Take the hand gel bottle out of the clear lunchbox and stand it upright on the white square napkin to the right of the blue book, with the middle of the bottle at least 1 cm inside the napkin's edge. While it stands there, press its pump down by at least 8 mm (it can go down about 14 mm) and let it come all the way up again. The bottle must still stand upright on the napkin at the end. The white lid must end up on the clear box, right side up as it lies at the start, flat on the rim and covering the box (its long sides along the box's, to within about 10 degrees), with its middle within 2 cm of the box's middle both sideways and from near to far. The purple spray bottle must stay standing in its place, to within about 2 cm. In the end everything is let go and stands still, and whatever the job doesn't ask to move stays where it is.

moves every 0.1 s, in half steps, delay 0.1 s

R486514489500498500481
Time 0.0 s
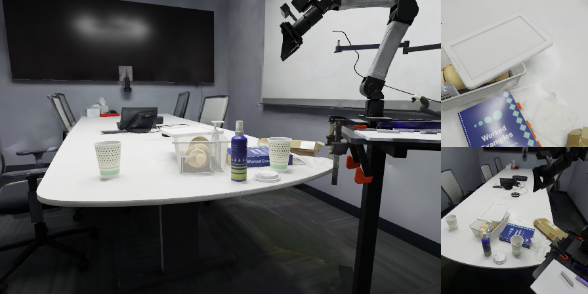C510 R562463539428566520525498597074

R472528478500498498481
R456548464498496498492
R446572456497496493510
R447588460496498489500
R449596461497498487500
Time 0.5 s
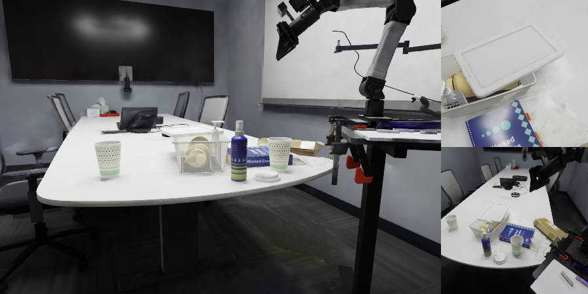C510 R555465533425564518521498598055

R447590460498498489500
R445586460498498491500
R445588458498498491500
R447592458498500491500
R450594457498500491500
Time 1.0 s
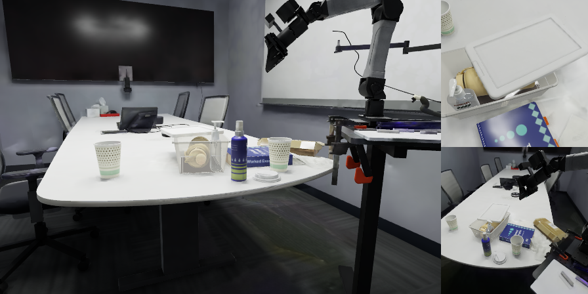C510 R544476525427566514517498598055

R450594457498498489500
R450594455498498489500
R450590457498498491500
R446580456497498493500
R440568455498498498500
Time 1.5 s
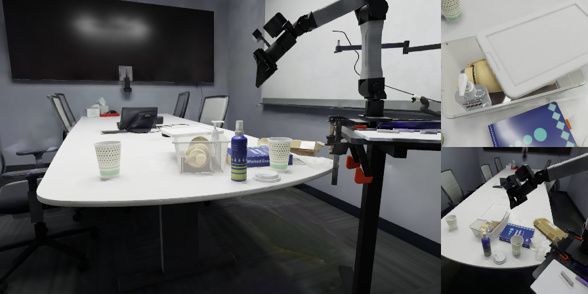C510 R534492517430571511514497599055

R436562454498498500500
R436564452498496500500
R438570452
R442572453499496496500
R446570456
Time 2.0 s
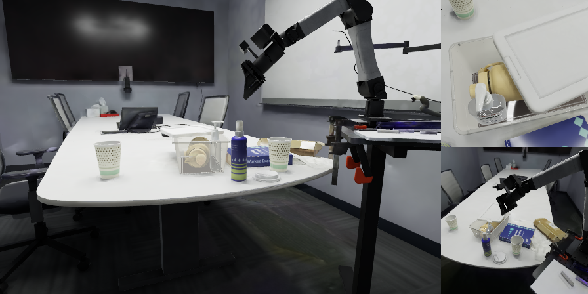C510 R522502508430571508510498599055

R453566460499498496500
R462558466499498496500
R472554470
R481550476499498494500
R484546478499500494500
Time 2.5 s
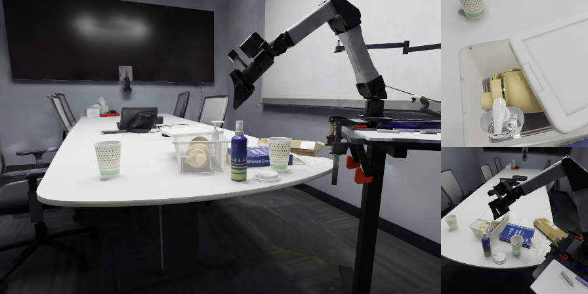C510 R513510502430571506507499600055

R490546481499500494500
R492546482499500494500
R493546482500498492500
R493546482500498492500
R493546482500498492500
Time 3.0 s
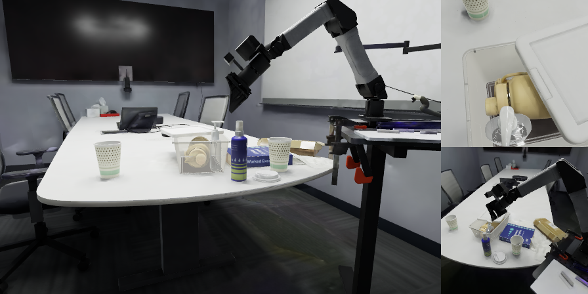C510 R510512500430571506507499600055

R500546482500498492500
R505544485500498492500
R507542485500500492500
R506538489500500492500
R506538489500500492500
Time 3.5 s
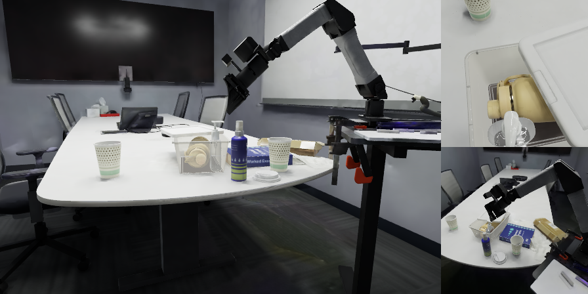C510 R508513499430571505506499600055

R508538489500500492500
R508538489500500492500
R510536492502500492500
R507522495
R504508501
hold
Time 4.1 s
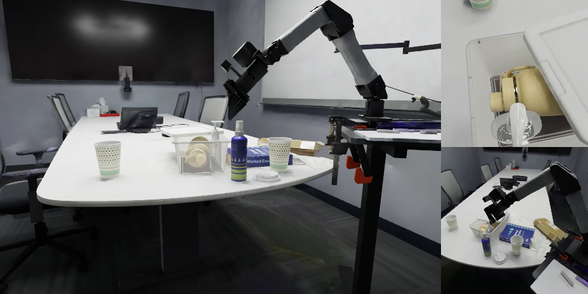C510 R509518497432573505506499600055

R501500504
hold
hold
R487514505
R472530506
R451550510
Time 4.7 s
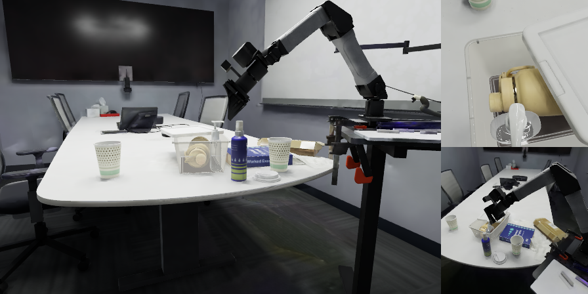C510 R509519497432573505506498600055

R442562512
R440560512
R442552514
R450534514
R459520510
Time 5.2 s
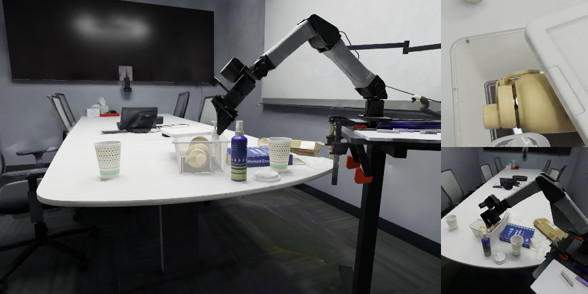C510 R499532498434574507508498600055

R468514508
R470512506
R480510508
R490510508
R496506509500496500460
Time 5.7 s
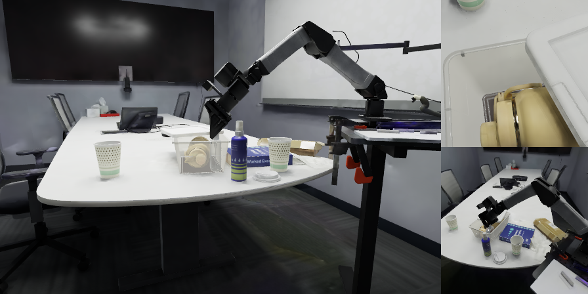C510 R494535498432573507508498600055

R496504509500496500460
R496504507500496500460
R496504509500496500478
R496504507500496500479
R496504507500498500479
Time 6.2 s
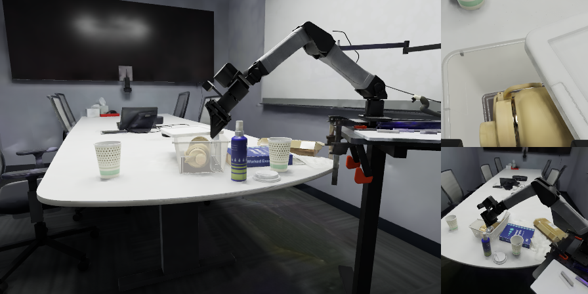C510 R494535498432573506508499600022

R497504505500498500479
R497488504
R500470502
R502442502
R504416501
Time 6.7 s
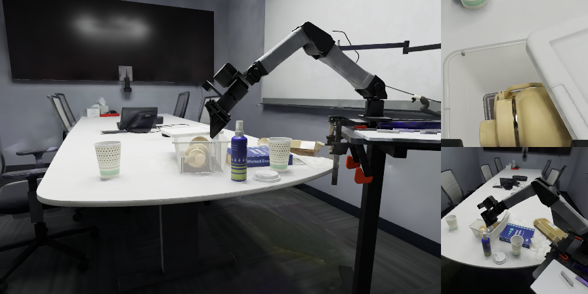C510 R494535499432574504506499600022

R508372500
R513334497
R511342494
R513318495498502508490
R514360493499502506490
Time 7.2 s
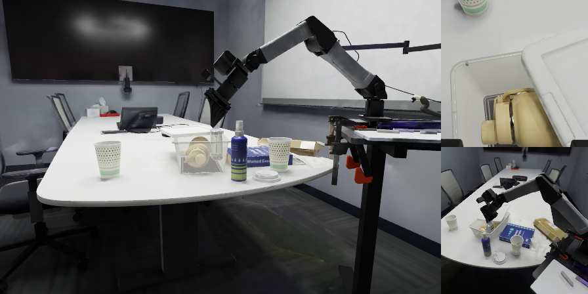C510 R494523499434575505506499600022

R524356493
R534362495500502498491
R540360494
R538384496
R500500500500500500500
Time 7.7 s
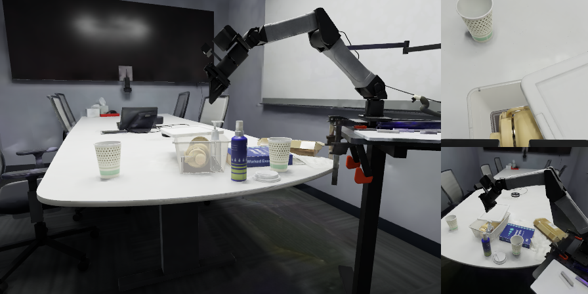C510 R492503499431573504506499600000

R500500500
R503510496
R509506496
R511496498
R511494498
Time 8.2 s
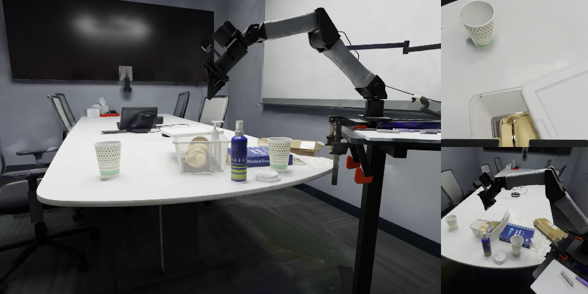C510 R491502499430572504505499600000

R511492498
R517510495498502498540
R524528495498502498540
R532556494499502496540
R537562491498504498526
R519518490496504507508
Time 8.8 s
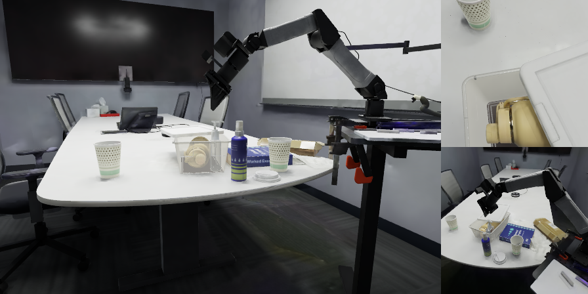C510 R496513500436576505505497600049

R507502487495504513505
R501496488496506520500
R499484487496506520500
R497494487497506516500
R485494485494504517500
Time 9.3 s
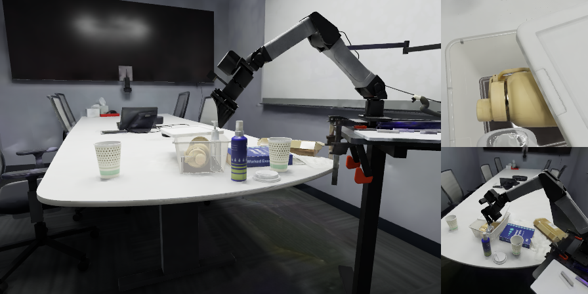C510 R501526501439579506505497600056

R481498484494504517500
R487512485496504511500
R491522486496504507500
R492532488
R498540489
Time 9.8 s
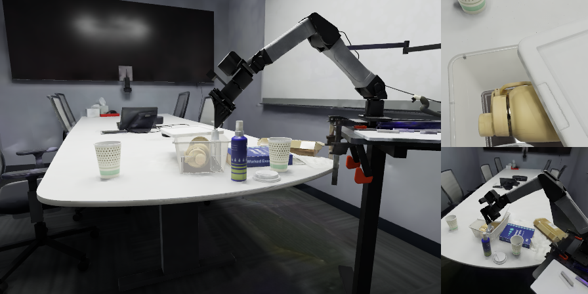C510 R497526500432574505506498600056

R500534490
R498526489
R494518489
R490518490
R490516490
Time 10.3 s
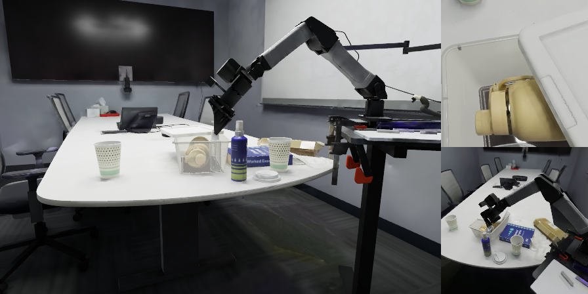C510 R498532500434575506506498600056

R490508490
R490500490497504505500
R488492489497504505500
R488492489497504505500
R490494490497504505500
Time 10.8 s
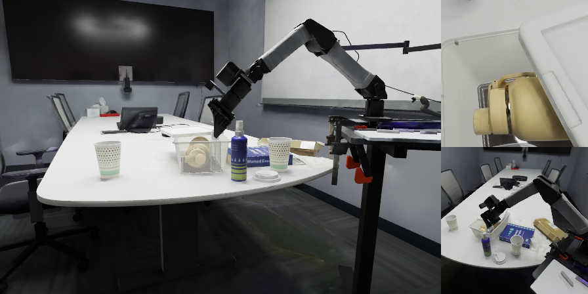C510 R497534500434575506506498600056

R496500491
R498502491
R500502492
R502504492
R503504495
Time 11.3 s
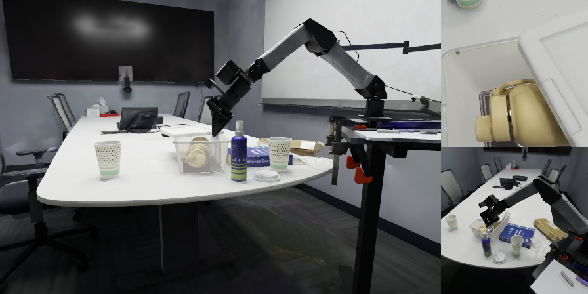C510 R496533500433574506508499600056

R503504496
R504506501
R504506503
R504504503
R504504503
R504502503
R504502503
R504502503
R504502503
R504502501
R504502503
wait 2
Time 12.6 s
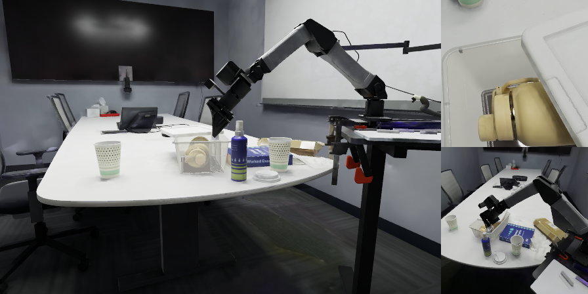C510 R496533499433574506508499600056

hold
R500500500500500500460
R500500500500500500460
R500498500500500500460
R500498500500500500477
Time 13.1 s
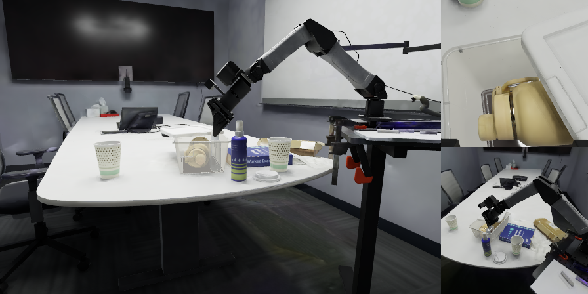C510 R496533499433574506508499600023

R500498500500500500479
R500498502500500500479
R500500500500500500479
R500482500
R500466500
R502438500
R504412501
R506366499
R504324499
R498334498499500506490
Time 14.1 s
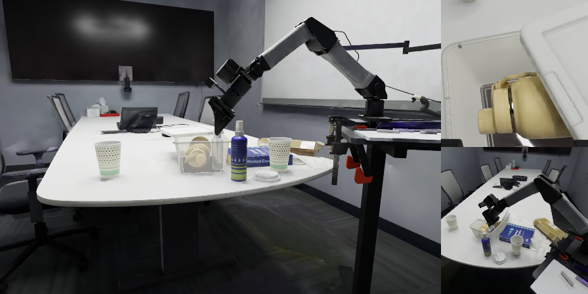C510 R498530499436577506508498600022

R498318498498500510490
R500316498498500508490
R507356497
R511358498
R516360499
